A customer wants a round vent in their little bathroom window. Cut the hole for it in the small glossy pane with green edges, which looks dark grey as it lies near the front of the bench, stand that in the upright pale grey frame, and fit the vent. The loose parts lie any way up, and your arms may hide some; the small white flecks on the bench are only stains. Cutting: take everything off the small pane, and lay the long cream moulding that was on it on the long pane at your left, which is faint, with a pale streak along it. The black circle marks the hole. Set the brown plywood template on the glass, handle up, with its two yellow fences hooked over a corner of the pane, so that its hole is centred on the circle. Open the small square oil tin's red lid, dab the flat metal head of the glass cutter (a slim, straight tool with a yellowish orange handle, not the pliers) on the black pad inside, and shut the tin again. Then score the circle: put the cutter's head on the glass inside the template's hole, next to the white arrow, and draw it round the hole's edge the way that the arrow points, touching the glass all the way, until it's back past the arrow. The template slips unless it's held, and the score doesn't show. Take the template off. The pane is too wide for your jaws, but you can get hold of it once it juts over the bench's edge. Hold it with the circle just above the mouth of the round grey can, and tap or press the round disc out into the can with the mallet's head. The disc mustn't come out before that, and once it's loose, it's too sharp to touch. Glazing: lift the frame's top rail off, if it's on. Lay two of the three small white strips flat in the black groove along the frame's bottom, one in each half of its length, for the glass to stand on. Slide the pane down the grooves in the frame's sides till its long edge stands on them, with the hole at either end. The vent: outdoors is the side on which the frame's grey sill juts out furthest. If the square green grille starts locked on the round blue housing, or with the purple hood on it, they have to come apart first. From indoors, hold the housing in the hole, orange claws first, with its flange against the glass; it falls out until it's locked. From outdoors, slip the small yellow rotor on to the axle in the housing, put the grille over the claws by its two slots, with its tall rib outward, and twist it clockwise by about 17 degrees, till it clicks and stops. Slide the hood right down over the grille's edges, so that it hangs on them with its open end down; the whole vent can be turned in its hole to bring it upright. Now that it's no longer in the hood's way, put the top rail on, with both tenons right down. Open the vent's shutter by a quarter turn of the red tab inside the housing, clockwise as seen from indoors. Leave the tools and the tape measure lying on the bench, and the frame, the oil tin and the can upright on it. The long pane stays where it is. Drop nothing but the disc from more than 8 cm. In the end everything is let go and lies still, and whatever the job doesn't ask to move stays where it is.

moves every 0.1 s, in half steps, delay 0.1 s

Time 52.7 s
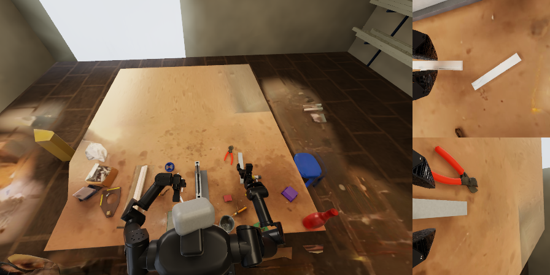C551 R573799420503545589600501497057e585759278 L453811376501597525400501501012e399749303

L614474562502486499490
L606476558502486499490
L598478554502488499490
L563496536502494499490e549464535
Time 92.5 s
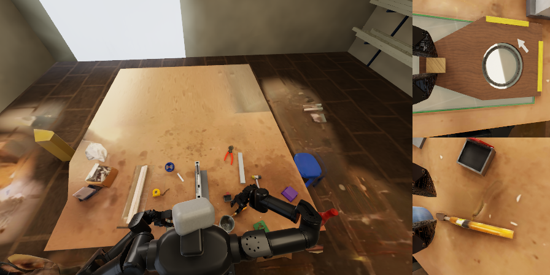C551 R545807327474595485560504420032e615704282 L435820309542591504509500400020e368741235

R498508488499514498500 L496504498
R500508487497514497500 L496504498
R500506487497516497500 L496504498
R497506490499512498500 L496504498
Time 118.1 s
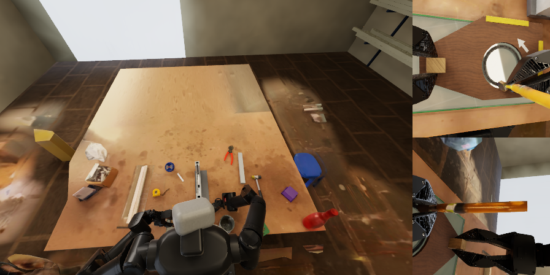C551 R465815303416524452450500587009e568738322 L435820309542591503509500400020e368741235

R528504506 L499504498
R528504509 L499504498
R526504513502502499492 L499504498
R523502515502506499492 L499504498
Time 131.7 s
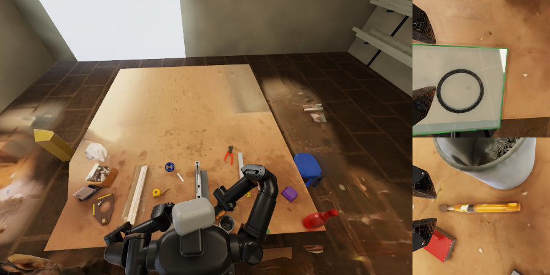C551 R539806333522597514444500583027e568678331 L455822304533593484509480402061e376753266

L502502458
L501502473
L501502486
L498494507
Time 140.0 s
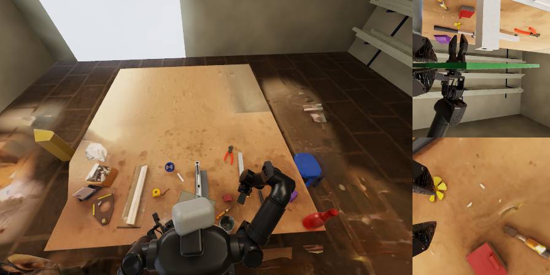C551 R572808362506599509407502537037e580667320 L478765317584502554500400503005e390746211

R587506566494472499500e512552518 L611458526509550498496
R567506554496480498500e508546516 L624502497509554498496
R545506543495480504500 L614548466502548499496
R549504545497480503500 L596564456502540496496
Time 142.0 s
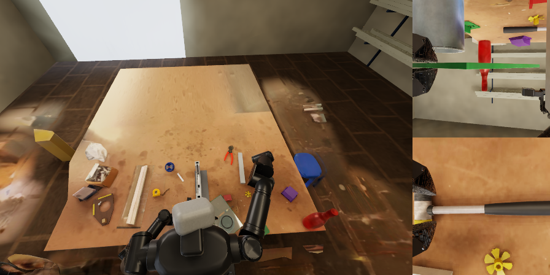C551 R604810388500600500400500493037e571701333 L515785308600500499500400500005e398768254

R498518501
R496536501
R493546498
R492546499
R494536502
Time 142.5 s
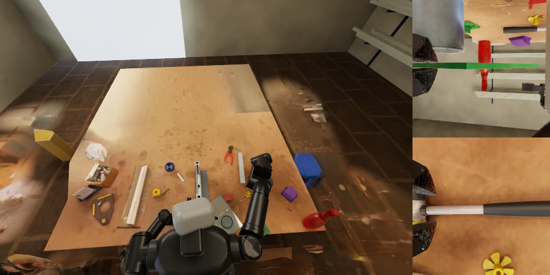C551 R604817388500600500400501493037e570707333 L516785308600500499500400500005e398768254

R494528499
R498522501
R497522500
R497514500500500500469
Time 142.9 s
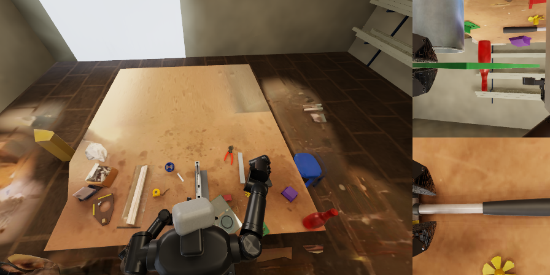C551 R603822388500600500400500493037e568715332 L516785308600500499500400500005e398768254

R500506497499500498469
R500500500500500500477
R498500501500500500493e504490502
R498500501500500500493
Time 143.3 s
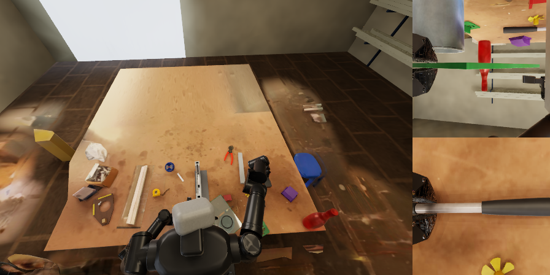C551 R603823388501600500400500493014e567718331 L516785308600500499500400500005e398768254

R500500500500500500493e504490502
Re506488501
Re506490501
Re506490501
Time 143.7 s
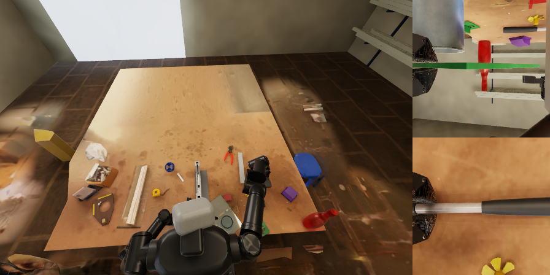C551 R603823388501600500400501493014e567717332 L516785308600500499500400500005e398768254

Re506490501
R500480500
R500458500
R484434487502500506490
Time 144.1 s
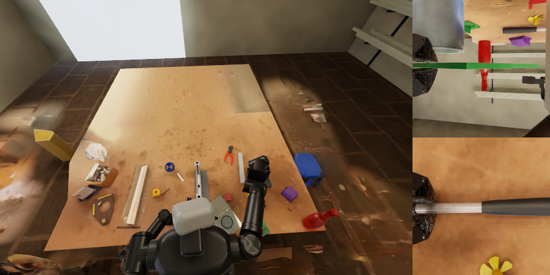C551 R603820387501600499400500493014e569708332 L516785308600500499500400500005e398768254

R470426473503500510490
R440432438500504518490
R423444421500502523490
R414450410499502527490
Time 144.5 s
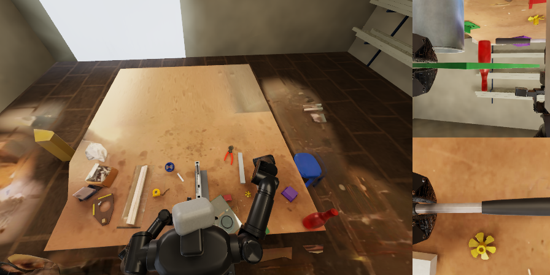C551 R593809375490600500401490493014e576684328 L516785308600500499500400500005e398768254

R418450409499504527490
R422452411500504526490e569434420
R424452410500502526490e572448414
R417450413500502526490
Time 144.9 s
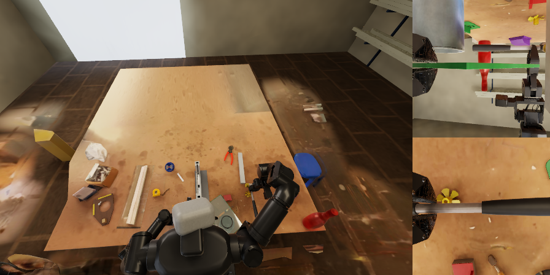C551 R577800355472596498404472495014e588668314 L516785308600500499500400500005e398768254

R418450415502502524490
R421452412500504526490
R421454409500504526490
R422454411500502526490e543488411
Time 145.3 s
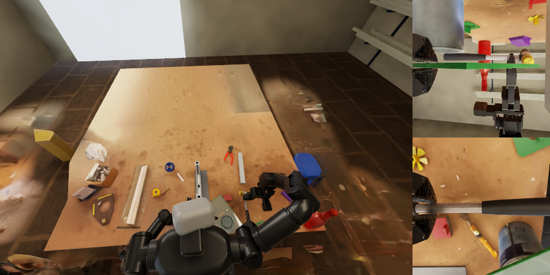C551 R560791337456590499410456497014e598661297 L516785308600500499500400500005e398768254

R421454409500502526490e536490414
R421454412500504526490
R409450404497504528490 L500504503
R411450403497502528491 L500506500
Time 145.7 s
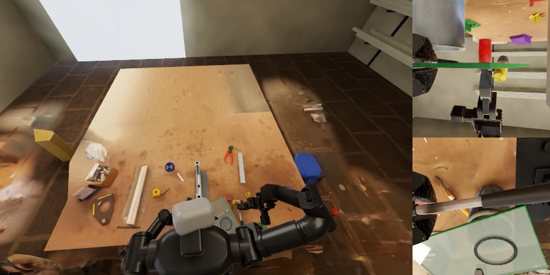C551 R546783318442582499418442498017e603658282 L516784308600499499499400500005e398768255

R412450404497502528490 L500508500
R414452407497504528490 L500506497
R424458410499504524490 L500496497
R443466430500504518491 L500496497
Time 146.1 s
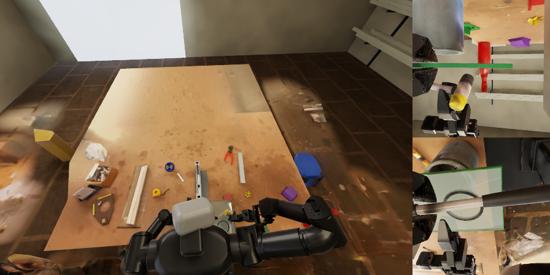C551 R529773300428569500431428499014e602653272 L515786308600500499500400499005e398768255

R457474447499502514492 L502496499
R478488476498502507493
R491494492497502503494
R498498501500502500493e504504492
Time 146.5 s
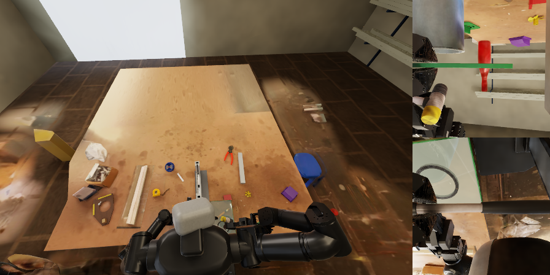C551 R523770293424565500435424501013e602652267 L516785308600500499500400500005e398768254

Re505506491
R497496500
hold
hold
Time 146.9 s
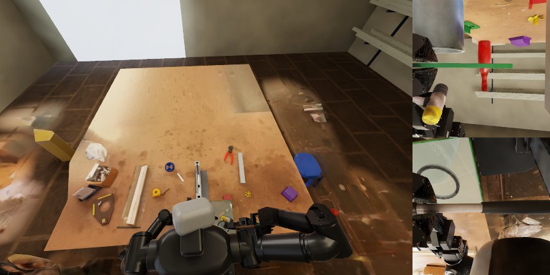C551 R523770293424565500435424500013e602652266 L516785308600500499500400500005e398768254

hold
hold
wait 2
L505504506500492500496
L511506514502486499496
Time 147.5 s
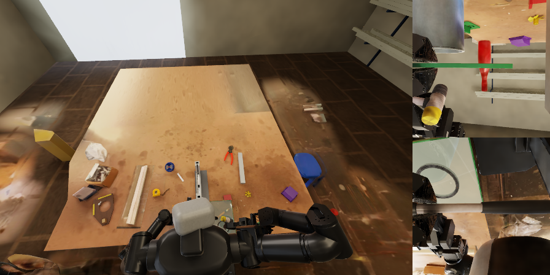C551 R523770293424565500435424501013e602652266 L516785309600500501500400500005e399769253

L515508516502482499496
L518506519502480499496
L514508514502482499496
L512510511502486499496
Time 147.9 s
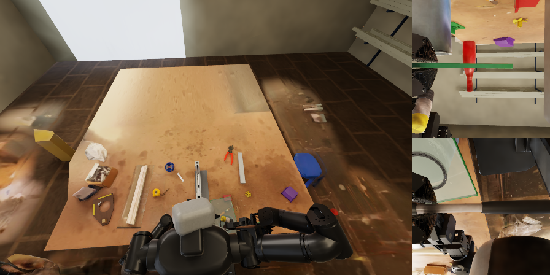C551 R523770293424565500435424501013e602652266 L519787312599499514499400498005e401769247

L505508506500494500496
hold
hold
hold
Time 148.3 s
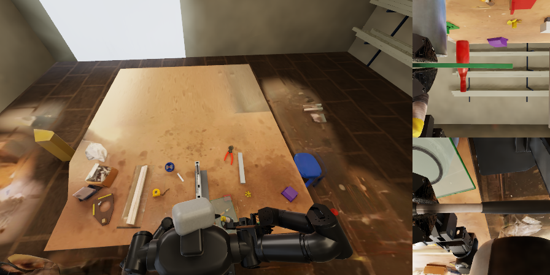C551 R523770293424565500435424501013e603654267 L520788313599498517498400498005e403770245

hold
R502512499499500506490 L504502502
R503522497500500510490 L507502502
R506530498499500511490 L506502501
R506532495499500511490
R507534497499500511490
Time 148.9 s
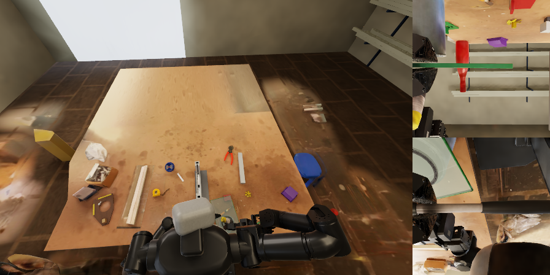C551 R524775293419559500441419500013e607660269 L521788313599498517499400498005e404770245

R506534495499500511490
R506528498499502508490
R503524497
R502520499
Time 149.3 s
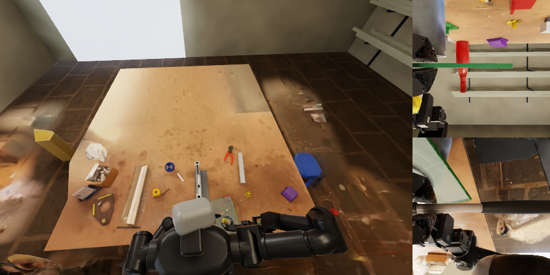C551 R525781292416554500446416501013e611668271 L521788313599499517499400498005e404770245

R502518499
R502520499 L500496500
R502520499 L500494500
R502510499
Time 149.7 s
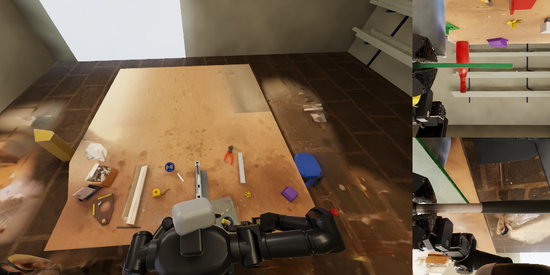C551 R525784292416554500446416501013e612672271 L521788313599498517499400498005e404770245

R502504499
hold
hold
hold
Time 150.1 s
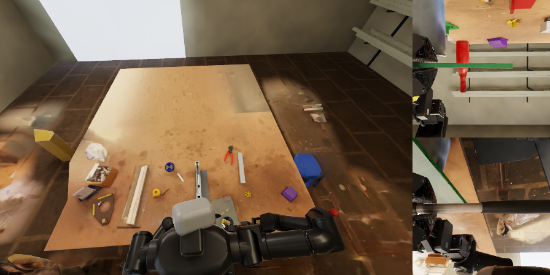C551 R525785292416554500446416501013e612671271 L521788313599498517499400498005e404770245

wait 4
R500478500
R500456500
R514438514500498497490
R530432527502498493490
R567460557505498483490
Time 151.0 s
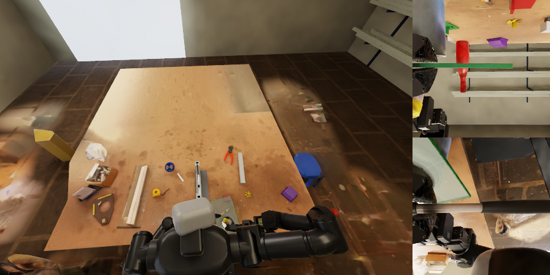C551 R528774294417556500444417501013e608662270 L521788313599498517499400498005e404770245

R593484574504498476490
R607496591506498472490
R606494586503498472490
R606498586503498472490e479482540 L501476504506500501496
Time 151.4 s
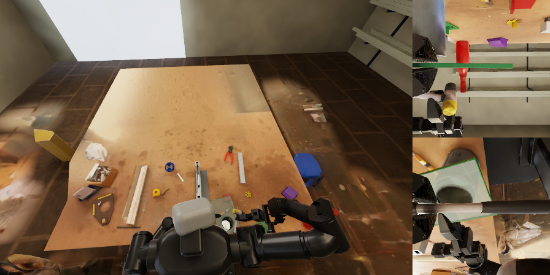C551 R548772309428570498430428500013e602654272 L521788313599498517499400498005e403770245

R606502586504496473490 L503450507511500501496
R604518583503496475490 L509414526536504499496
R602530582501498473490 L512398540556506499496
R597546578501498476490 L515388550566508495496
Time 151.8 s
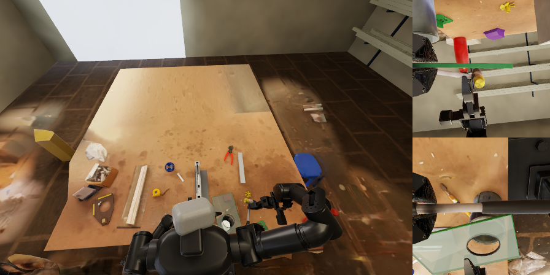C551 R570775325443582498418443497013e600655282 L522774317599496514499403475005e403770251

R595558575501498476490 L517392546566510495496
R592564572501498476490 L523408538562516491496
R592564572501498476490 L528422529560524488496
R592564572501498476490 L533444525554528484496
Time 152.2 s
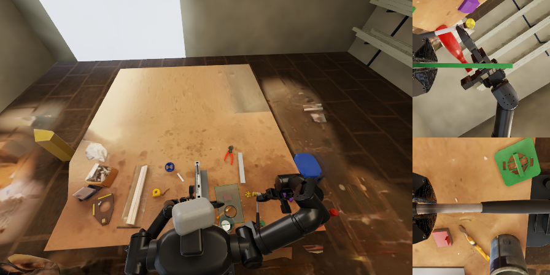C551 R590787340457591498410457496013e601664295 L526755324599486497488424436005e406769268

R592564569500498477490e493564568 L536452522552530481496
R592564569500498477490e486570568 L539464517550534482496
R592566572502498477490 L538466515552534481496
R590566569501498476490 L535472518551532484496
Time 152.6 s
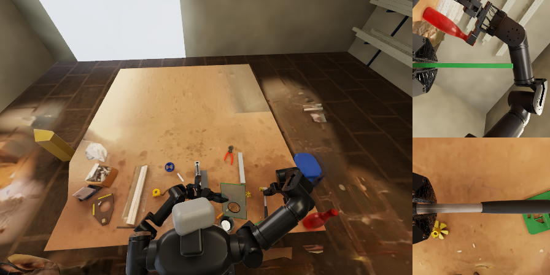C551 R609800355472596499404472494013e598678309 L533746327592478467460457419005e414764289

R589566565500498477490 L531478516551532487496
R557566544500498484490 L521482519555530491496
R532568520500498490490 L516486520557526495496e544430586
R514560504 L506492521559524496496e532426577
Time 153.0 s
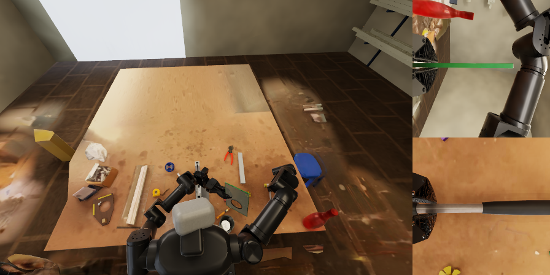C551 R621813364483598499402483493013e592693319 L536742330580490440440494421005e424754306

R508550501 L501502520560522500496
R504534502 L499502521561520502496
R503522503 L498498520560520500496
R503514503 L498496520558520499496
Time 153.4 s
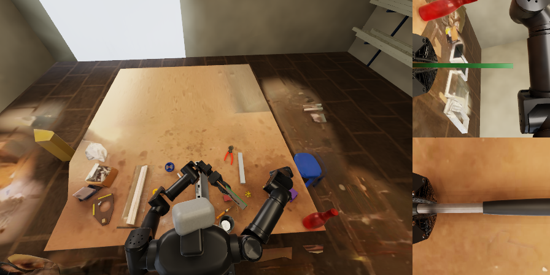C551 R621821364483599498402483493013e590701321 L535743333568519429427527437005e430740317

R501514504 L498498523561520499496e516424541
R500512503 L498496523561520499496e505410545
R498508501 L495500522561520502496
R500500500500500500490 L500500500500500500496
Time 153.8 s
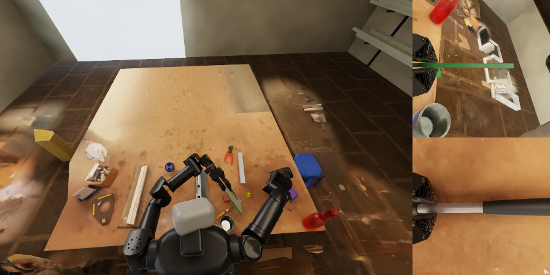C551 R622822364483599498402483494014e590702321 L534743336557549434420550467005e433728324

R500500500 L500500500500500500496
L495516507514504501496
L503494507509502498496
L504496505
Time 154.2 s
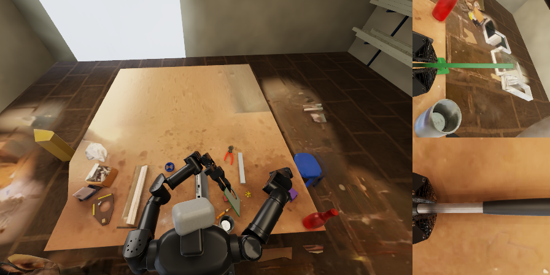C551 R621822364483598498402483494014e590703321 L533743335556549434419550468005e433724325

L502496509502496499496
L504496512504496499496
L504496515506498501496
L506494513506498501496e496466511
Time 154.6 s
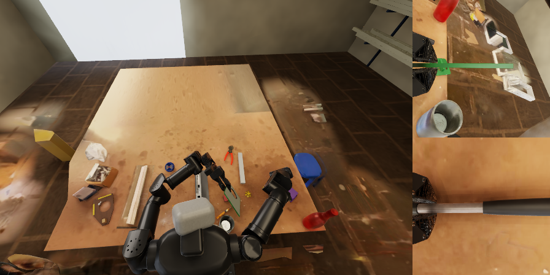C551 R622822364483598498402483494014e590703321 L534743337557551435419550469005e433722326

L492496522530506502496e493446516
L472504536556514509496
L442496555555508520496
L416490565551502528496
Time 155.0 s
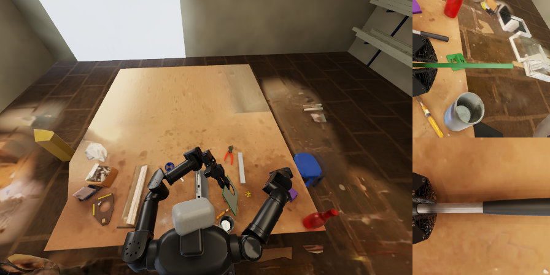C551 R622822364483599498402483494014e590703321 L528743342548571449414551490005e430712329

L397492579543492534496
L391492578537488537496e442418501
L386494582536486538496e448418496
L383492585537486539496
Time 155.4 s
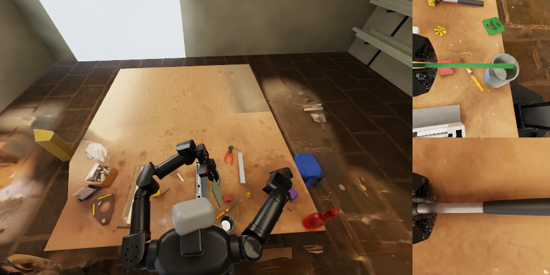C551 R622822364483599498402483494014e590703321 L506742357528593475404528497005e420698329

L385492581534486539496
L390492577533488538496
L414492562526490528496
L437494546519492520496e483450488
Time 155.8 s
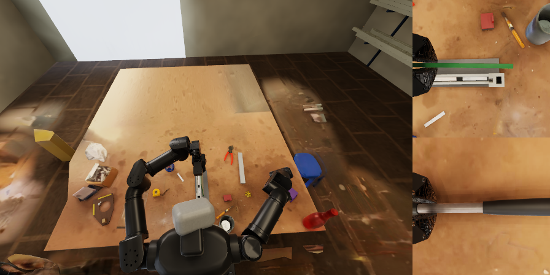C551 R622822364483599498402483494014e590703321 L484742371504600497400503493005e414688328

L467496526510496510496e491460492
L483494514507498505496
L496498508
L498496507
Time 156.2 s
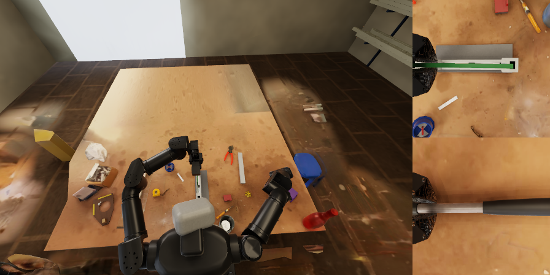C551 R622822364483599498402483494014e590703321 L480742373499600501400499492005e412683327

L499496508
L498496510
L498498507
hold
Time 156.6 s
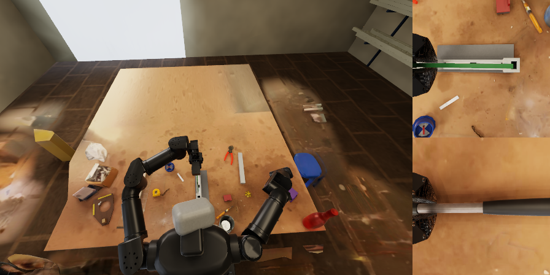C551 R622822364483599498402483494014e590703321 L480741374499600502400499491005e412683327

hold
hold
R500500500500500500520
R500500500500500500520
R499500498500500500517
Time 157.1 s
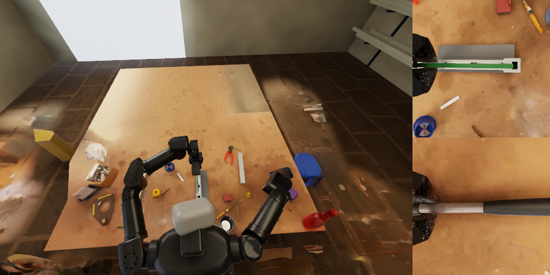C551 R622822364483599499402483493026e590703321 L480741374499600502400499491005e412683327

R497500497500500500506
hold
hold
hold
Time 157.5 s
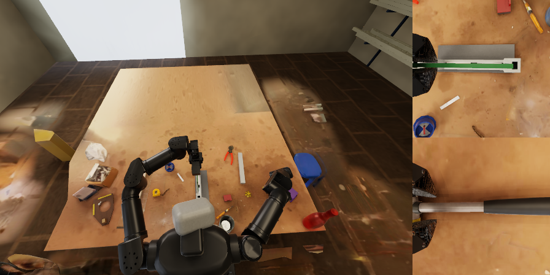C551 R622822364483599499402483493032e590701321 L480741374499600502400499491005e412684327

hold
R504484499 L500516500
R506468501 L500532500
R507444502 L499540496
R507428502 L499538496496500501496e502496499
R508436504 L500530497e504490499
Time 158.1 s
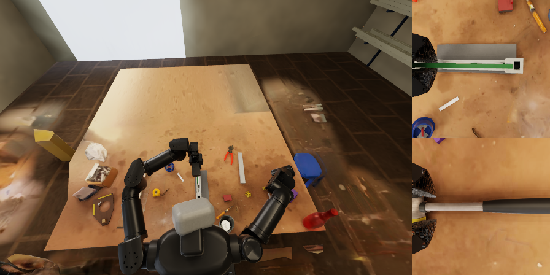C551 R623812364484599498402484493032e591695320 L480748375500600502400500490005e412685327

R505452503 L497522500
R502476499 L500520497
R500492500 L502522496
L502522499
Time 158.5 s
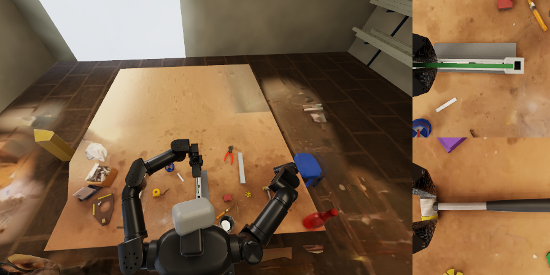C551 R623806364483599499402483493032e592689319 L480751375499600502400499490005e412684327

L500520500
L499518506e506496501
L499516508e507494499
L497508505504500502496
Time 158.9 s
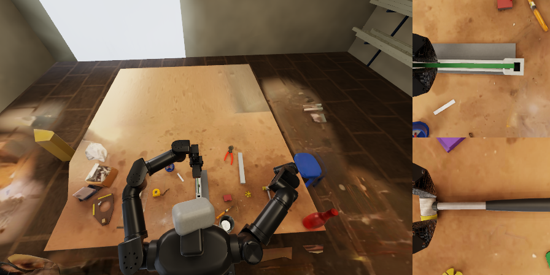C551 R624806364483599499402483493032e592689318 L480754375499600501400500491005e412684327

L498508501508500501496
L497508497507500502496
L496506495507498502496
L499508496507500502496
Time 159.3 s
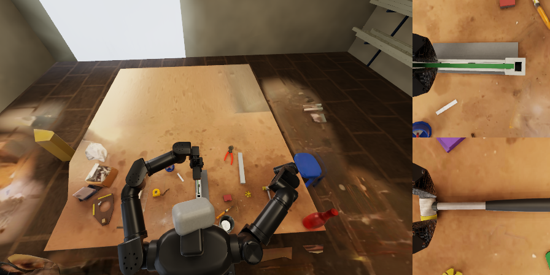C551 R624806364483599499402483493032e592689318 L480755375499600506400499490005e411683326

L498510494506500501496
L499514496
L497518497
L497522497
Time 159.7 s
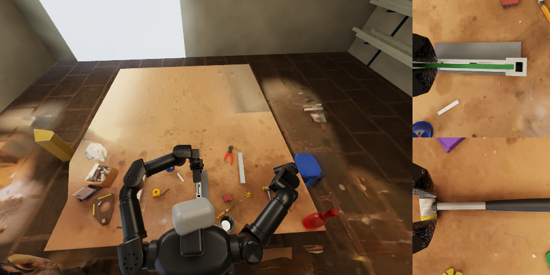C551 R624806364483599499402483493032e592689318 L480757374499600509400500491005e409683326

L499524496
L499516496
L499508496
L499504498
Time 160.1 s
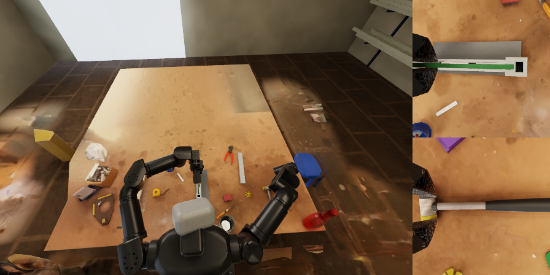C551 R624806364483599499402483493032e592689318 L480760374499600509400500490005e409684326

L499504498
L499504498
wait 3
L498512501
L500524503
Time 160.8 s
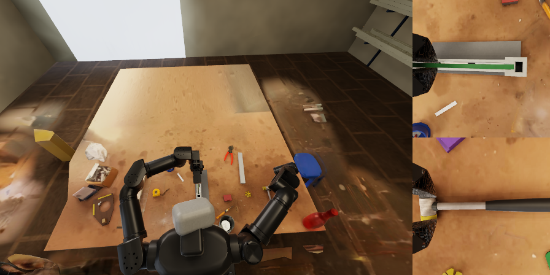C551 R624806364483599499402483493032e592689318 L480761374499600509400500490005e409685326

L501538502
L501544502
L500546500
L503546500e495536504
